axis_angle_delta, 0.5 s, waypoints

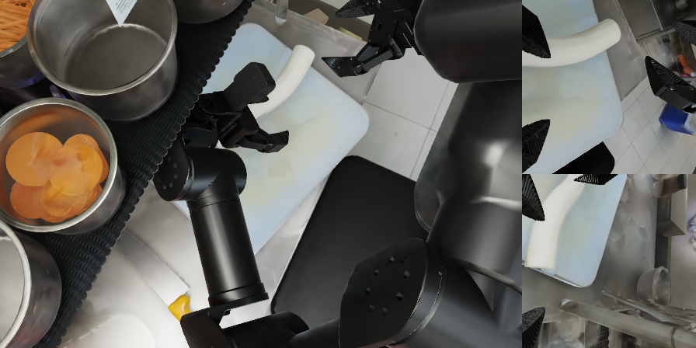R 272 -222 129, 80 12 -58, 15 -99 0, 95. L 286 -55 91, -36 -56 -75, -82 57 -3, 72. Camera 150 294 1017, 12 -24 -96, -90 -44 0

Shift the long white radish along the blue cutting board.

left position: 4.3 -2.4 -1.0; rotation: -0.80 -0.09 0.60 3.3; gripper: 7.2
